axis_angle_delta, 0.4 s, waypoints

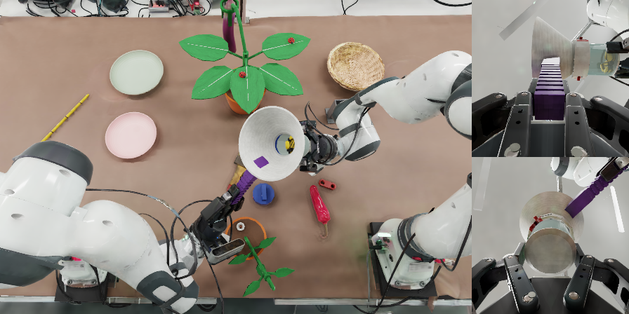R 191 -127 392, -27 59 76, -95 -2 -32, 65. L 87 20 371, 51 -52 68, 32 -62 -72, 23. Camera -84 17 1053, 35 1 -94, 0 -100 -1

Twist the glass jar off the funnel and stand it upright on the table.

right position: 0.5 -0.3 -1.4; rotation: 0.45 -0.56 -0.69 7.3; gripper: 2.4
left position: -0.4 0.0 0.3; rotation: -0.63 -0.73 -0.27 0.7; gripper: 0.0
